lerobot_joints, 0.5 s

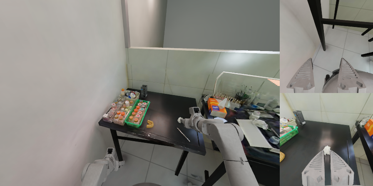R joints -56 -6 6 -123 4 -69 6, 591 -286 58, 75 0 -66, 0 -100 0, 24. L joints 69 0 0 -101 0 54 1, 410 234 -200, 47 1 -88, 1 -100 -1, 119. Base. Camera 46 27 659, 84 2 -54, 1 -100 -2
{"right_j1.pos": -55.5, "right_j2.pos": -6.3, "right_j3.pos": 6.4, "right_j4.pos": -123.1, "right_j5.pos": 3.8, "right_j6.pos": -69.3, "right_j7.pos": 5.6, "right_grip.pos": 20, "left_j1.pos": 68.6, "left_j2.pos": -0.3, "left_j3.pos": -0.2, "left_j4.pos": -101.0, "left_j5.pos": -0.2, "left_j6.pos": 54.5, "left_j7.pos": 1.1, "left_grip.pos": 99, "forward.pos": 0.0, "left.pos": 0.0, "turn_left.pos": 0.0}

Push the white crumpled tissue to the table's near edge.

{"right_j1.pos": -50.4, "right_j2.pos": -6.3, "right_j3.pos": 5.0, "right_j4.pos": -113.5, "right_j5.pos": 3.2, "right_j6.pos": -64.9, "right_j7.pos": 5.2, "right_grip.pos": 20, "left_j1.pos": 68.6, "left_j2.pos": -0.3, "left_j3.pos": -0.2, "left_j4.pos": -101.0, "left_j5.pos": -0.2, "left_j6.pos": 54.5, "left_j7.pos": 1.1, "left_grip.pos": 99, "forward.pos": -0.1, "left.pos": 0.0, "turn_left.pos": 0.0}
